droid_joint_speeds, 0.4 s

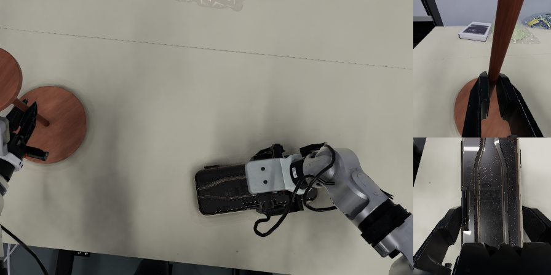R joints -60 -49 61 4 19 16 60, 251 -46 19, -17 56 -81, 96 27 -1, 80. L joints 1 54 23 4 -48 18 -24, 319 343 104, 95 -12 -28, -12 -99 2, 11. Camera 146 30 833, 21 3 -98, 13 -99 0

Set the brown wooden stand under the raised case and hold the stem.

[0.00, 0.00, 0.00, -0.01, -0.01, 0.00, 0.01, 0.54, 0.00, 0.00, 0.00, 0.00, 0.02, 0.00, -0.01, 1.00]
